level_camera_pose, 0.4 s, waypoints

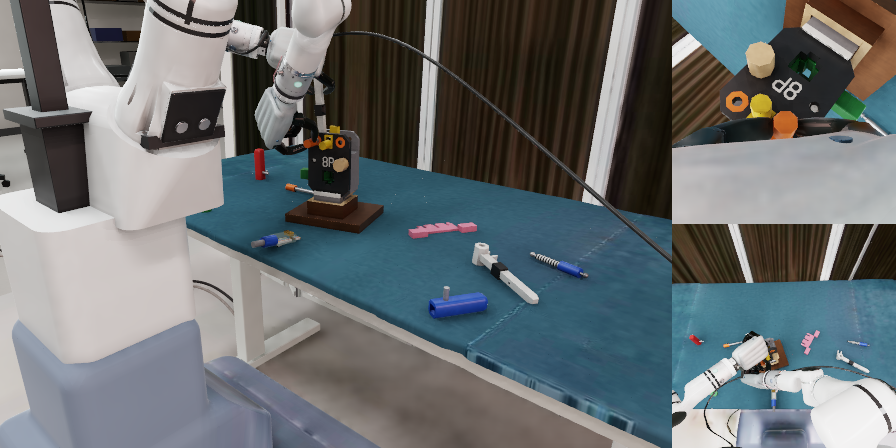R -51 206 1008, 64 61 46, -75 61 24, 15, tips -8 100 115, -25 114 146, -24 69 86, -40 74 73, -55 78 62. L -35 112 1059, 33 71 62, 90 -4 -44, 21, tips -13 96 117, 3 118 149, 10 72 83, 28 75 80, 45 79 71. Camera 377, 0 35 94, 100 0 0
R487551502564561546425561524015t500500500i500500500m500500500r500500500l500500500 L491528515533571562590496456021t500500500i500500500m500500500r500500500l500500500

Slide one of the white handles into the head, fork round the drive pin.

R487552501565561546425561524000t500499501 L491528515534571561590496456027t500500499i500499500
